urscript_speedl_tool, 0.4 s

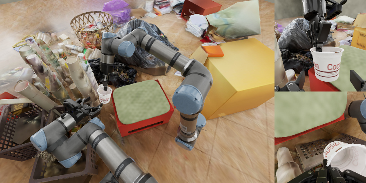R -206 629 481, -18 86 -47, 8 -46 -88, 3. L -241 612 380, 46 34 82, 87 -1 -49, 88. Camera 1016, -1 81 59, 100 1 0

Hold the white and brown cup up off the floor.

speedl(in_tool([0.000, 0.000, 0.001, 0.00, 0.00, 0.00]), a=5) # right
rq_move(255) # right
speedl(in_tool([0.001, 0.009, 0.045, 0.00, 0.00, 0.00]), a=5) # left
rq_move(0) # left
